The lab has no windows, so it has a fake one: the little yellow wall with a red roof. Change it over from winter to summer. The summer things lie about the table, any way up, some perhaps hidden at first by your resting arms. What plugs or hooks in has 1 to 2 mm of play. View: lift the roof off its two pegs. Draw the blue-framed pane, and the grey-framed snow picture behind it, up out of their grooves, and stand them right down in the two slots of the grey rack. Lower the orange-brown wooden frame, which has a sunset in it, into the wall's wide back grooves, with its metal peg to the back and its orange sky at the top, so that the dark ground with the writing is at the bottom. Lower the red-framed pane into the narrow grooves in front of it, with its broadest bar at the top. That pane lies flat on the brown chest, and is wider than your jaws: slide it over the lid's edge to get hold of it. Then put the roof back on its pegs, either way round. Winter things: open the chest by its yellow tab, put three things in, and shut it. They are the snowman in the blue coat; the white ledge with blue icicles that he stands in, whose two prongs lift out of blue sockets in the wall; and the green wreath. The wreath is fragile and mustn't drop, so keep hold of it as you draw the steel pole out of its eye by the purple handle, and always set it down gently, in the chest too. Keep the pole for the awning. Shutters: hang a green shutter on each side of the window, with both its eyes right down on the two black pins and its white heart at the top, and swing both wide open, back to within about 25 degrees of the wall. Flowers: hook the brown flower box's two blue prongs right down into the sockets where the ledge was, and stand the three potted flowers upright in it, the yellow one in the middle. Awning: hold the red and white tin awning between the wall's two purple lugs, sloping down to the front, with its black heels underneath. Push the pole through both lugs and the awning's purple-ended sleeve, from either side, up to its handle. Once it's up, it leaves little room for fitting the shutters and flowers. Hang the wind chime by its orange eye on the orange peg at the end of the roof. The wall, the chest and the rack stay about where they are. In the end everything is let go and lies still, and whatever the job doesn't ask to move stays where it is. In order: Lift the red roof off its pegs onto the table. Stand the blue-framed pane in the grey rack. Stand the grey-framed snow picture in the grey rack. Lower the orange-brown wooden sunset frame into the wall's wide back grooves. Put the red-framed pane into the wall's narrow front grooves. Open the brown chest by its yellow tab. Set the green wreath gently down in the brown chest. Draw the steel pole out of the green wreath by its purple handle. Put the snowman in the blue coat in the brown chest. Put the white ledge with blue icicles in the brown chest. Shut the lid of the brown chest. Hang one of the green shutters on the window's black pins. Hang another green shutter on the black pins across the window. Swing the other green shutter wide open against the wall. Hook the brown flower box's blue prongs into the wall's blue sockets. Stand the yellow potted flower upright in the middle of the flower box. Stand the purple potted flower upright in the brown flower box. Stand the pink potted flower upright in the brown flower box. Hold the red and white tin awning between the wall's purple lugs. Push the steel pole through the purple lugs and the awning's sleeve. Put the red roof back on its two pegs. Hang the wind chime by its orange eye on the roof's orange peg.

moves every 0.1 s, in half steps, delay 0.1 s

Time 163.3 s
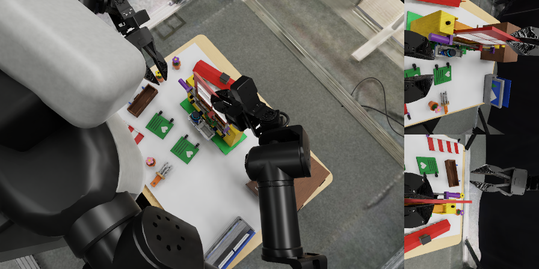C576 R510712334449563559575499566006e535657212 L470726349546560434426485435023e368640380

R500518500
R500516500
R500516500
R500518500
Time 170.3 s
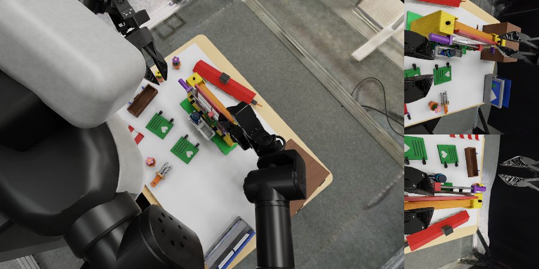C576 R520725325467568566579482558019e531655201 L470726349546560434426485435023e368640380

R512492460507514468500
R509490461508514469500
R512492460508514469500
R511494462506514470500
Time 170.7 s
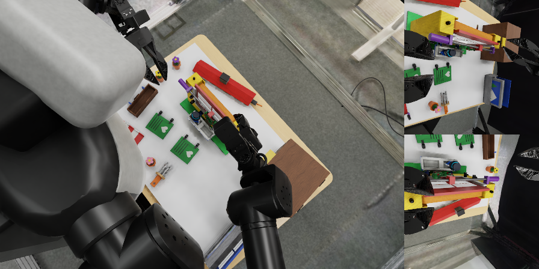C576 R525722319493568573578458547019e528649191 L470726349546560434426485435023e368640380

R509500461506514470500e480486465
R506500463507514471500
R508510460506514473500
R507512461506514470500
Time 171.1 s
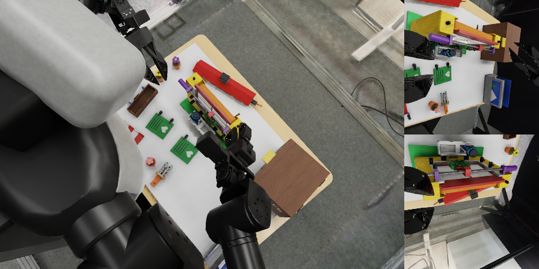C576 R530721312517562576570438535019e525646185 L470726349546560434426485435023e368640380

R509520458506514470511
R503524463506514473511
R509534461504516472508
R507538461506514473500
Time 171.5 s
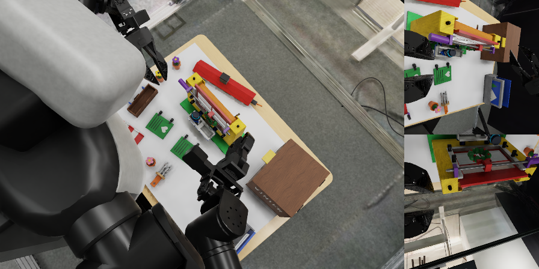C576 R535723305540550576556420523029e519650183 L470726349546560434426485435023e368640380

R508544460506514470500
R511548459506514470500
R508554460504514472500
R512554460506516470500
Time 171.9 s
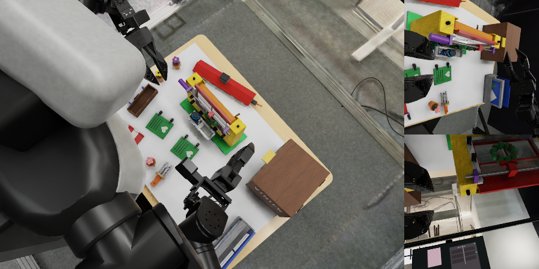C576 R539731298559534573537408513029e511659185 L470726349546560434426485435023e368640380

R511554462506516470500
R511552462504514472500
R505536474501508484500e457530514
R506530477502508487500e462526513
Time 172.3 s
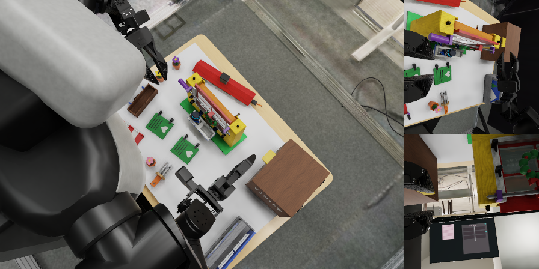C576 R542739292570518569520402506029e502668189 L470726349546560434426485435023e368640380

R509526475504510483500
R506530477501508484500
R505524482502506487500
R502514489502504494500
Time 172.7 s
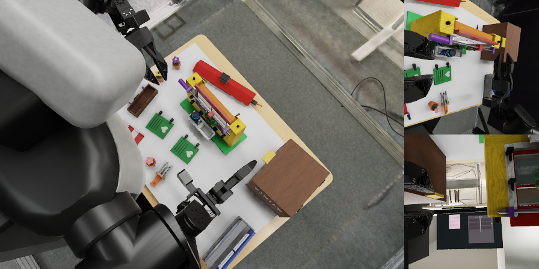C576 R544743289576508565508400502029e496673193 L470726349546560434426485435023e368640380

R504512491501504496500
R504510491502504494500
R504512491501504491500
R506510492501504491500
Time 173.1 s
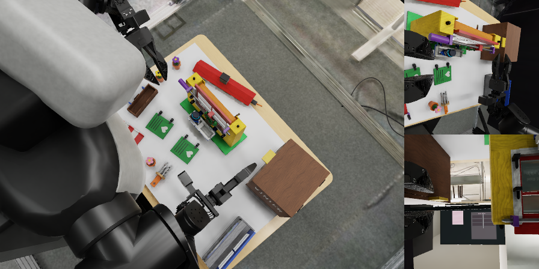C576 R544745287578504563504400501029e494675196 L470726349546560434426485435023e368640380

R506510492503504492500
R507506493502502494500
R505504496
hold
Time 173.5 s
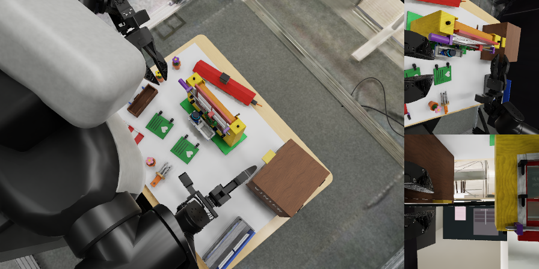C576 R545747286579501562500400501029e492677198 L470726349546560434426485435023e368640380

hold
hold
R517498514
R529500524
R533500527
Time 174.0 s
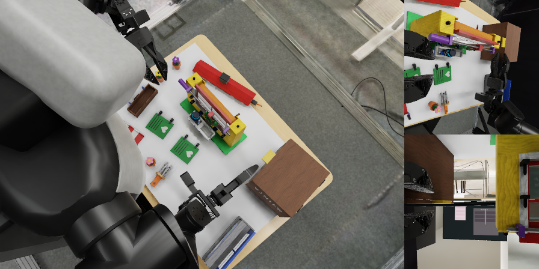C576 R548747288579500562500400500029e493678200 L470726349546560434426485435023e368640380

R527500521
R522500514
R518500512
R515502510
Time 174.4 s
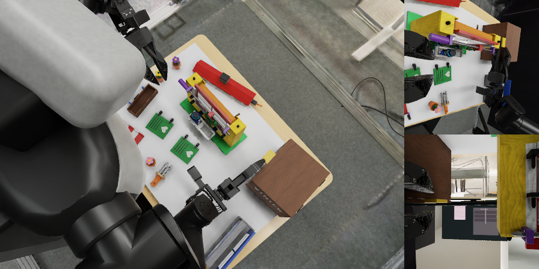C576 R553747292579500562500400500029e495678202 L470726349546560434426485435023e368640380

R513500509
R508500506
R508500506
R509502508
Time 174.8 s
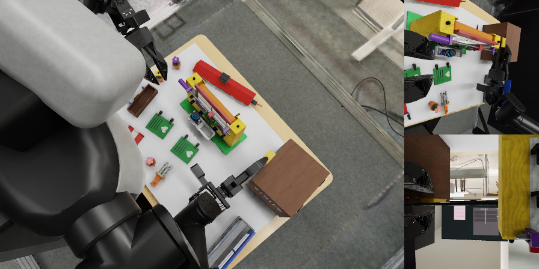C576 R555747293579500562500400500029e496679204 L470726349546560434426485435023e368640380

R509502508
R505502503502502501493
R503502499500502500493
R500500500500500500487
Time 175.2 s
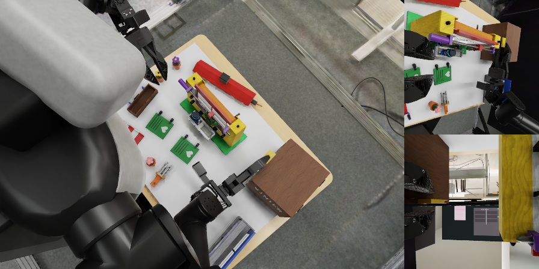C576 R556747294579500561500400500025e496679205 L470726349546560434426485435023e368640380

R500500500500500500490
R500500500500500500494
hold
hold
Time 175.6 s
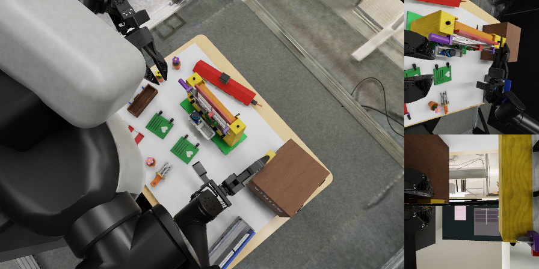C576 R556747294579500561500400500016e496679205 L470726349546560434426485435023e368640380

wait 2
R500500500500500500494
R500500500500500500494
R500500500500500500491
R500500500500500500492
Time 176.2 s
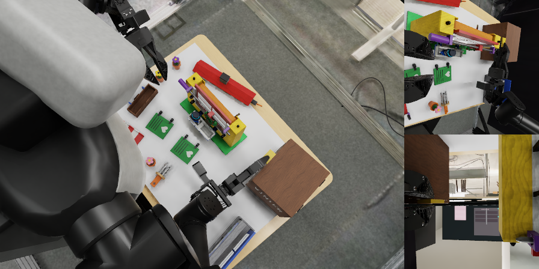C576 R556747294579500561500400500008e496679205 L470726349546560434426485435023e368640380

R500500500500500500494
R500500500500500500495
R500500500500500500495
R500500500500500500495
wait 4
R501482498507500507494
R502466497516500516494
